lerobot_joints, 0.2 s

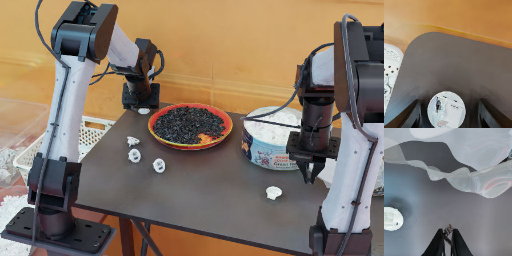R joints 16 88 55 -53 2 18, 253 -194 65, 6 -3 -100, -3 -100 3, 9. L joints 1 126 81 -11 -8 -11, 526 293 14, 55 15 -82, 26 -97 0, 52. Camera -563 -185 648, 82 25 -51, 29 -96 0
{"right_j1.pos": 16.4, "right_j2.pos": 88.1, "right_j3.pos": 54.6, "right_j4.pos": -53.4, "right_j5.pos": 2.4, "right_j6.pos": 17.5, "right_grip.pos": 10, "left_j1.pos": 1.1, "left_j2.pos": 125.9, "left_j3.pos": 81.2, "left_j4.pos": -11.0, "left_j5.pos": -8.1, "left_j6.pos": -11.3, "left_grip.pos": 53}

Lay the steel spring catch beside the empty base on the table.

{"right_j1.pos": 20.3, "right_j2.pos": 85.0, "right_j3.pos": 49.7, "right_j4.pos": -46.4, "right_j5.pos": 3.6, "right_j6.pos": 22.4, "right_grip.pos": 0, "left_j1.pos": 1.1, "left_j2.pos": 125.9, "left_j3.pos": 81.2, "left_j4.pos": -11.0, "left_j5.pos": -8.1, "left_j6.pos": -11.3, "left_grip.pos": 54}
